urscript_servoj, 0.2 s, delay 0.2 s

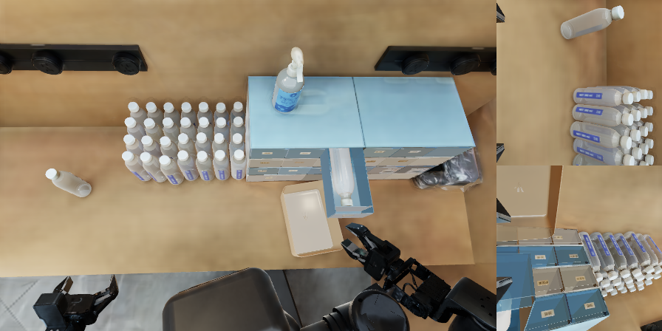R joints 111 -16 -60 -145 20 -33 -1, 140 -351 279, 80 30 -52, 59 -17 79, 55. L joints 57 12 43 -160 26 50 -27, 254 327 213, 78 -22 -58, -27 -96 -1, 107. Camera 158 -38 1029, 31 -14 -94, -30 -95 4
servoj([1.9367, -0.2822, -1.0442, -2.5329, 0.3521, -0.5771, -0.0217]) # right
rq_move(123) # right
servoj([1.0005, 0.2114, 0.7435, -2.7992, 0.4586, 0.8787, -0.4781]) # left
rq_move(0) # left

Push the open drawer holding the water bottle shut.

servoj([1.9212, -0.3432, -1.0641, -2.5370, 0.3050, -0.5127, 0.0067]) # right
rq_move(124) # right
